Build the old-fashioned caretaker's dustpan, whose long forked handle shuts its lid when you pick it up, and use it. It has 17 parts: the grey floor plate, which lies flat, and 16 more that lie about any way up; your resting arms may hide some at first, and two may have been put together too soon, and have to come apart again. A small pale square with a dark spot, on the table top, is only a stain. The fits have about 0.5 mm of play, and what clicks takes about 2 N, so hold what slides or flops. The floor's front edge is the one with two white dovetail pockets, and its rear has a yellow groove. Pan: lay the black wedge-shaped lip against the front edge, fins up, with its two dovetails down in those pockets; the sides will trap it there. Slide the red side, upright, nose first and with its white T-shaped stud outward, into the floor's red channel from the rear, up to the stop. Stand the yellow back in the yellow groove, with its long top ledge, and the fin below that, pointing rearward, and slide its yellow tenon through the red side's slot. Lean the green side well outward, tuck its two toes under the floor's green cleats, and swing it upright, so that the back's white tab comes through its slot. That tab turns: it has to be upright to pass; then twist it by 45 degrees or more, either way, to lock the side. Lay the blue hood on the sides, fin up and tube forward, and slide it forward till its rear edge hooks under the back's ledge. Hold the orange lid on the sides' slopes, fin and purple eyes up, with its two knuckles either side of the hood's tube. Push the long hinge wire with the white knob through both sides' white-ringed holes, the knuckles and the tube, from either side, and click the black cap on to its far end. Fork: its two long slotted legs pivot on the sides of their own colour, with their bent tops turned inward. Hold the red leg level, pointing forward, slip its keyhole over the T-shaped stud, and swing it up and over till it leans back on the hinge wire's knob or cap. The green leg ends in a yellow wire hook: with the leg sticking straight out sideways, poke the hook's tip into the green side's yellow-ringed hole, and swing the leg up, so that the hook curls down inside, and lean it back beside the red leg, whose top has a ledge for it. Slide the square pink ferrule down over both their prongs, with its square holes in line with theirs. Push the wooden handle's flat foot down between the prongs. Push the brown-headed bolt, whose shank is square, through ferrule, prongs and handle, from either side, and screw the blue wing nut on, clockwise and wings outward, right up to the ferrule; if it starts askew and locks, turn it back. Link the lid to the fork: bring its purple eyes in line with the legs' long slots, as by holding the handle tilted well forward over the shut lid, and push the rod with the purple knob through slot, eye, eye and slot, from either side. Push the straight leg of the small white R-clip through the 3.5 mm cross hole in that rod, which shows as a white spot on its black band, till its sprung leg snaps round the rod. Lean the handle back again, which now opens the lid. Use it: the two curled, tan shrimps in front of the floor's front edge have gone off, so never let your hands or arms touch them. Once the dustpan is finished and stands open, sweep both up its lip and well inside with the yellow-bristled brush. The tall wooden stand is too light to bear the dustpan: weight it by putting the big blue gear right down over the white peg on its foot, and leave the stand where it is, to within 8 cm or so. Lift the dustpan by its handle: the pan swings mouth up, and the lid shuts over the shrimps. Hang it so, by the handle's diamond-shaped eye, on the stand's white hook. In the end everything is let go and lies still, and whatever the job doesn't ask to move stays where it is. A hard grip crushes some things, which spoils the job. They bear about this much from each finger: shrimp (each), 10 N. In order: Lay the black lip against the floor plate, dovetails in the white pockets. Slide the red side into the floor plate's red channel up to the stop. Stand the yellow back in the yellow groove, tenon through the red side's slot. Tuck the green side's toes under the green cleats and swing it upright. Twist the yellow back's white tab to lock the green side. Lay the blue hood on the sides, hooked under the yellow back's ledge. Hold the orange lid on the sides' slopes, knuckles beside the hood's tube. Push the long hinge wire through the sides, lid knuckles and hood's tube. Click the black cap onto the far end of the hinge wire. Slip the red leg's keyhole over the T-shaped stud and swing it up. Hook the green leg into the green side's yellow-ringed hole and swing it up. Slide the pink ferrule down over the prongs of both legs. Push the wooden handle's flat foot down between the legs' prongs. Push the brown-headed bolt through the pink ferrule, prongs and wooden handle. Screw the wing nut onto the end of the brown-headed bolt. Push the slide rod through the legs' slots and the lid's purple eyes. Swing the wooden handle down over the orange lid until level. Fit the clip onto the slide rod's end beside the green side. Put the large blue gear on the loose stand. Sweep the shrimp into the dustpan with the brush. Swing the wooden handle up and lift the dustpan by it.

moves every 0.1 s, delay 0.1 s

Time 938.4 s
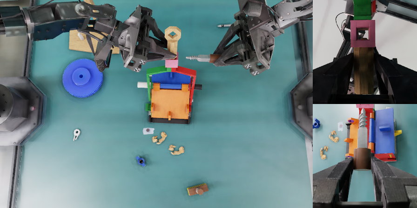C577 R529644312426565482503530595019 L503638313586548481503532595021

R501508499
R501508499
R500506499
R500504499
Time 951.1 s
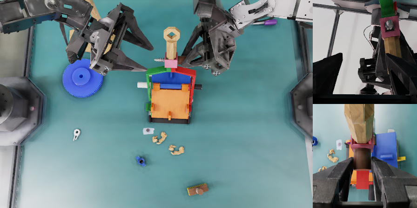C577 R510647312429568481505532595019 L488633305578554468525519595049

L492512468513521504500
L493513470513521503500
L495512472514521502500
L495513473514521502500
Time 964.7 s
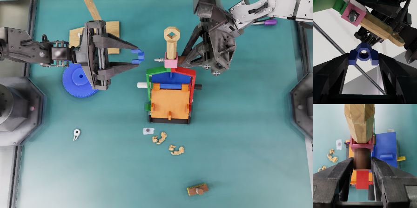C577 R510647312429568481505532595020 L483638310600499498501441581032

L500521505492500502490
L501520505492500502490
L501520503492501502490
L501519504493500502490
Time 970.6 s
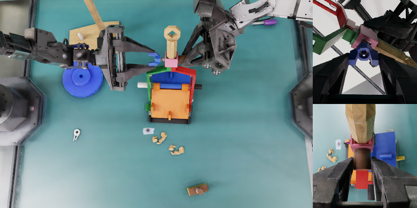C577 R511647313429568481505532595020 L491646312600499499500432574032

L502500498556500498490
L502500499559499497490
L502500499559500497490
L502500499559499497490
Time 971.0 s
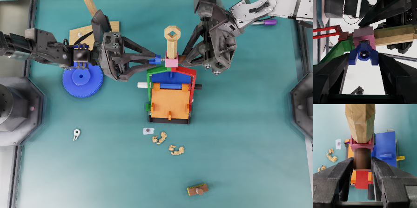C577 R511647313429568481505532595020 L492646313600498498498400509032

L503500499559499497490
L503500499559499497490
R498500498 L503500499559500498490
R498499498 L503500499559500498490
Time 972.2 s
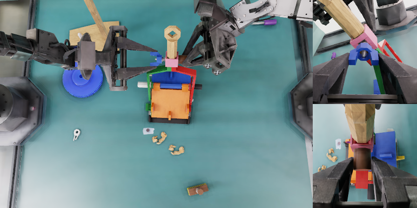C577 R511647313429568481505532595020 L492644314600499495495530405032

hold
L502499499
L502499499
L502499499
R498499499 L502499499
L502499499
L502499499
R498500498 L502499499
R498500498 L502499499
L502499499
L501499499505500499490
L501499500511500499490
L502498500526500499490
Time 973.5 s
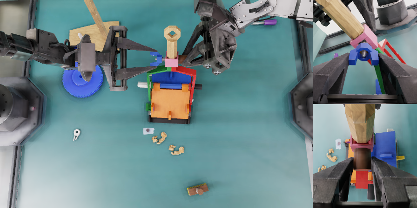C577 R511647313429568481505532595020 L492644314600499495495535406032

L502499500538500498490
L502498499549500498490
L502499499554500498490
L502499499557500497490
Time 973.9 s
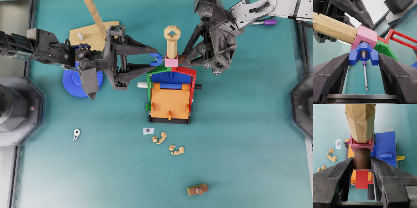C577 R511647313429568481505532595020 L493644314600501494496578438032

L502498499557500497490
L502499499557499497490
L502499500557499497490
L503499499557499497490
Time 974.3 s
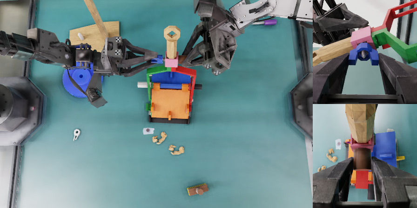C577 R511647313429568481505532595020 L493643313600502495499599511032

L503499498557499498490
L502499499557499498490
L503499499557499498490
L502499499556500497490
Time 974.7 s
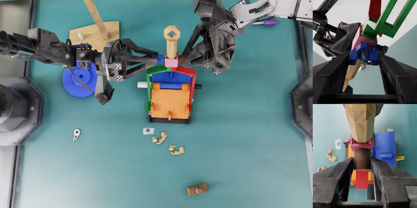C577 R511647313429568481505532595020 L493644312600502498501555583032

L502499498555500497490
L502499498545500498490
L502499499535500499490
L502499499519500499490
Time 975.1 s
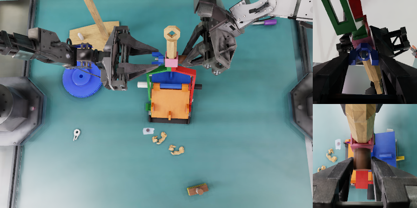C577 R511647313429568481505532595020 L493645312600501498502497600032

L502499499507500500490
L502499499
L502499499
L502499499
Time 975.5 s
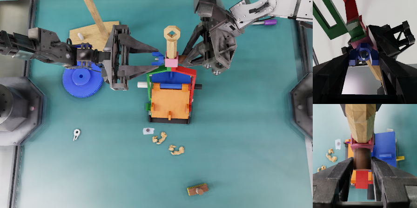C577 R511647313429568481505532595019 L493645312600501498502491600032

L502499499
L502499499
L502499499
L502499499
L502499499
L502499499
L502499499
L502499499
L502499499
L502499499
L502499499500500500514
L502499499500500500513
L502498499500500500511
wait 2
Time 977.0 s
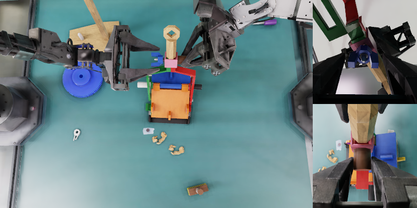C577 R510646312429568481505532595019 L494645311600501498502490600043

hold
hold
L499499500491500500500
L499499500483500500500
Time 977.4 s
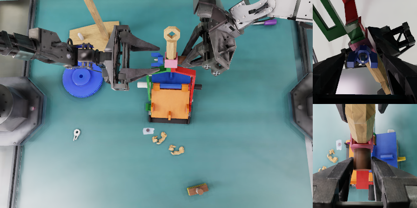C577 R510647312429568481505532595020 L494645311600502498502493600043

L500499500469501501500
L500499500458501501500
L500500500450501502500
L500500501447501502500
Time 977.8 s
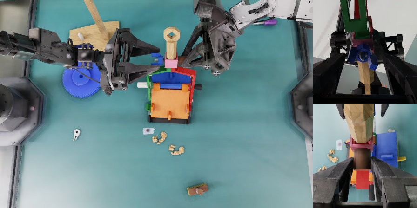C577 R510647312429568481505532595020 L494644311600502498502534594043

L500501501445501502500
L500501501445501503500
L499503500444501503500
L500502500445501503500
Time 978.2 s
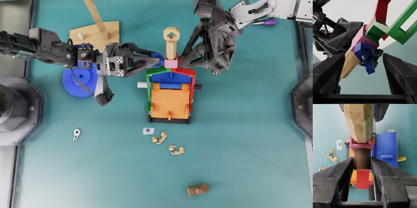C577 R510647312429568481505532595020 L494643312600502496501587549043

L500501500445501503500
L500502500444501503500
L500502500444501503500
L499502499444501503500
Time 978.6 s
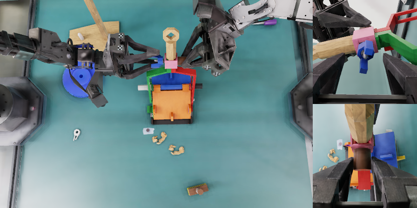C577 R510647312429568480505532595020 L494643313600501495498598480044

L499502499444501503500
L500501499445501503500
L499501500446501503500
L499501499448500502500
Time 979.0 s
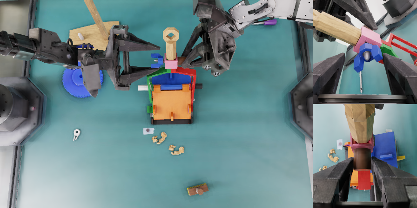C577 R510647312429568480505532595020 L494644314600500494495560420044

L500500499458500502500
L499500498467501502500
L499500499481501501500
L499499500493500500500
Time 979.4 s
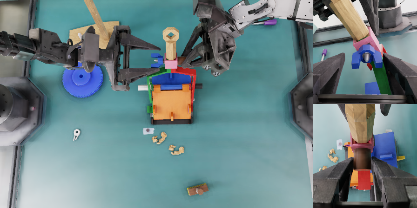C577 R510647312429568481505532595020 L494644314600499494494513401044

hold
hold
hold
L499499500500500500460
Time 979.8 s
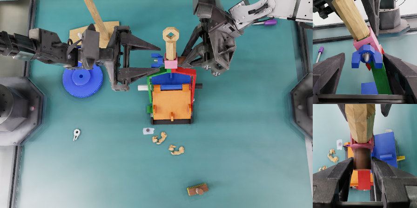C577 R510647312429568481505532595020 L494644314600499494495510401044

L499499500500500500460
L499499501499500500470
L499499500499500500470
L499499501500500499470
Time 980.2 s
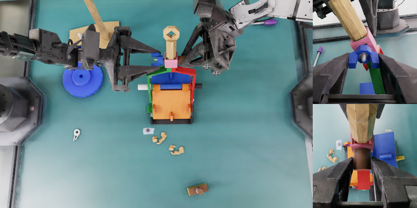C577 R510646312429568481505532595020 L494644313600499494494510401031

hold
hold
hold
hold
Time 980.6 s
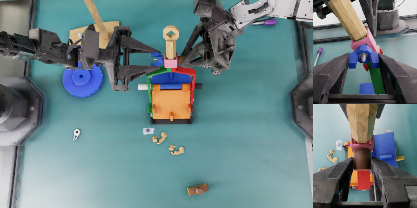C577 R510646312429568481505532595020 L494644313600499494494509401031

L499501501505500500490
L499501502509499500490
L499501501523499499490
L500501501535499499490
L500502501547499498490
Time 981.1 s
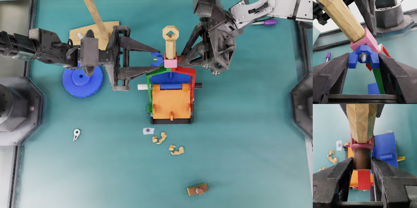C577 R510646312429567481505532595020 L494644313600499494494530405031

L500502501553499498490
R502501500 L500501501556499498490
R502501500 L501501501557499498490
R502501501 L501501502558498498490
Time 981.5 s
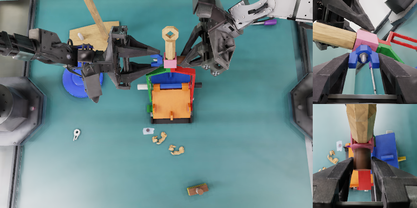C577 R510646312428567481505532595020 L494643313600500493496584446031

R502501501 L501502502558498498490
R502501501 L501502502557499498490
R502501501 L501502501557499498490
R502501502 L501503501556499498490
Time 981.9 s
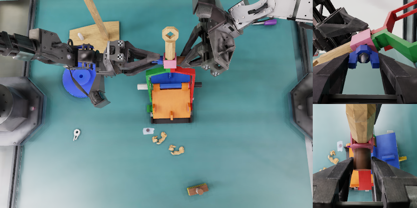C577 R510646312428567481505532595020 L494643312600501495500598521031

R502501502 L502503502554498498490
R502501502 L501503502544499499490
R502501502 L501504502535499499490
R502502501 L501504503519499500490
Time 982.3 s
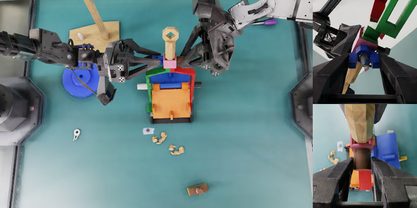C577 R510646312428567481505532595020 L494643311600501496502565576031

R502502502 L501504503507499501490
R502502502 L501504503
R502502502 L501504503
R502502501 L501504503
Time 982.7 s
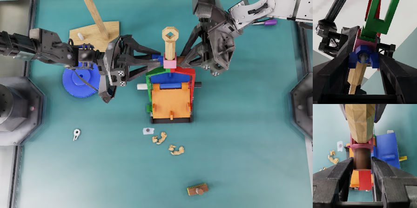C577 R510646312428567481505532595020 L495643311600501496502556583031

R502501501 L501503502
R502502502 L501503503
R502501501 L501503503
R502501502 L501503503
R502502502 L501503503
R501501501 L500504502
R502501502 L500503502
R501501501 L500503502
R502501502 L501504503
R501501501 L500504502
R501501501 L500502501502499501490
R501501501 L500500500503499500490
R501501501 L501500500514499500490
R501501501 L500500500524500500490
L500500500528500499490
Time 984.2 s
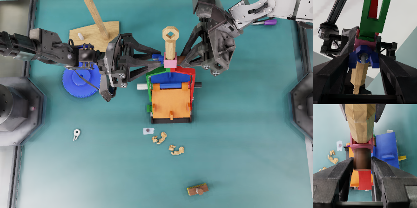C577 R510646312429567481505532595019 L495643311600501497502546589031

L500501500529500499490
L500500501519500499490
L500500501508500500490
hold
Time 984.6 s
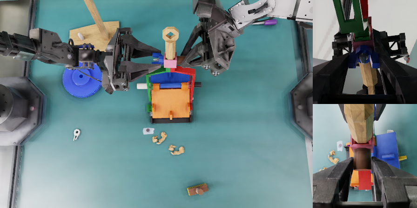C577 R510646312428567481505532595019 L495644311600501498502519598031

hold
hold
R501501501
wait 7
R501501501500500500514 L500500501
R501501501500500499511 L500499500500500500490
R507496503500500500508 L500500500500500500514
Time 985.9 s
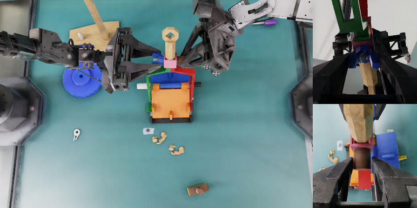C577 R510646312429568481504532595025 L495644311600501497502519598031

R510489502 L500500501500500500514
R514482502 L500499500500500500512
R516479502
R510484500
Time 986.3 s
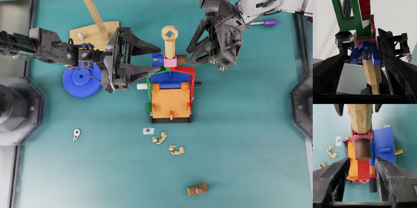C577 R514643314429568481504532595029 L495643311600501497503518598044

R505491498
R501496497
R500496497 L493500500
R499497497 L488501500
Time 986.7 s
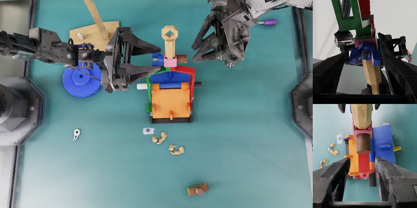C577 R516641315429568481504531595029 L494643311600501497502518598044

R499497497 L486501500
R499497497 L487502501
R499498498 L489501500
R499499498 L490502500
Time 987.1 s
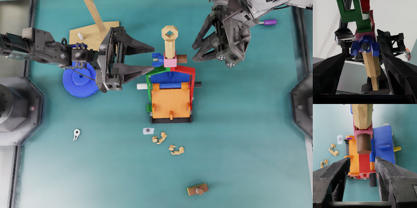C577 R517641315429568481505532595029 L490643311600501498502518598044

R499499498 L490502500
R499500498 L490502500
L490502499
L493502499
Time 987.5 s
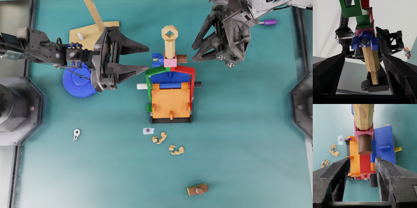C577 R516640314429567481505532595029 L487643311600501498502517598044

L497502500
L498503500
L499503500
L499503500
L499503499
L499503499
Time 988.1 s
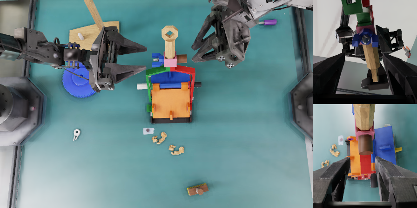C577 R516640314429567481504532595029 L486643311600501497502517598044

L499503499
L500502500
hold
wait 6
R507505509503499497500
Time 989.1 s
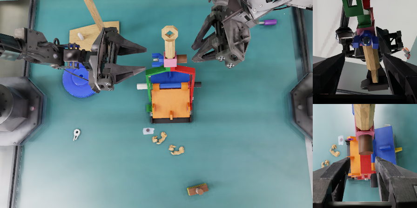C577 R516640314429567481504532595029 L486643311600501497502518598044

R514511519506499493500
R521515528508499491500
R524517534509500490500
R524517535509500490500
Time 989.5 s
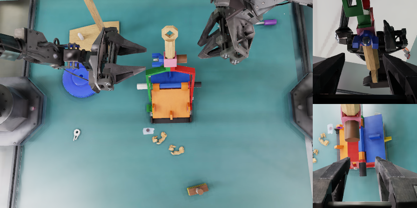C577 R521644319435574484505525597029 L486643311600501497502518598044

R524518534509499489500
R525518533508499489500
R525517533508499489500
R526516532507499489500
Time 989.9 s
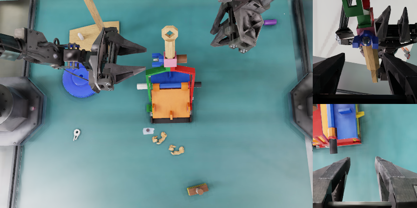C577 R530650329445583491506515599029 L486643311600501497502518598044

R527516531507499489500
R528517530507499489500
R529517530507499489500
R531518528506499489500
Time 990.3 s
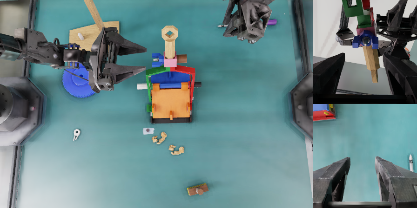C577 R540656339457590497506507600029 L486643311600501497502518598044

R532518527505500489500
R534520525504500488500
R536522523503499487500
R536522521503498488500
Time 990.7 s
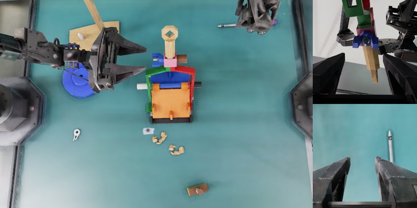C577 R551661349470595503505499600029 L486643311600501497502518598044

R537522519502498488500
R539523517502498487500
R539522517502498487500
R539522515501498488500
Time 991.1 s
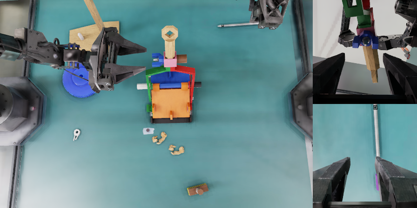C577 R562667354481598506503495600029 L486643311600501497502518598044

R537521513500498489500
R534519510500498490500
R529516507500498491500
R524513505500498492500
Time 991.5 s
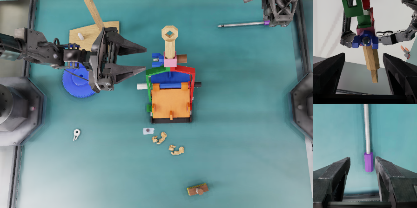C577 R574673359494600507500493600029 L486643311600501497502518598044

R520512504499498494500
R517510503499498495500
R516509502499499496500
R514508501499499496500
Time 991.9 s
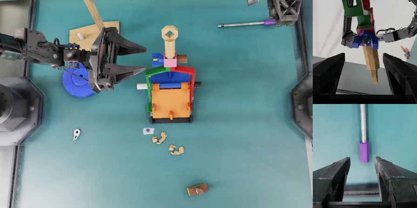C577 R578675360498600507497493600029 L486643311600501497502518598044

R513508502499499496500
R513508501499499496500
R513507501499499496500
R510506500499499497500
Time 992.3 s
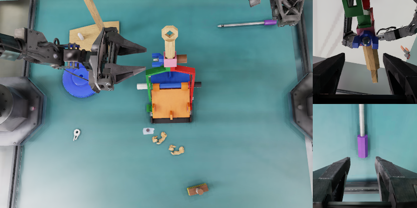C577 R581676361501600507496493600029 L486643311600501497502518598044

R508506500
R506505499
R506504499
R506504499
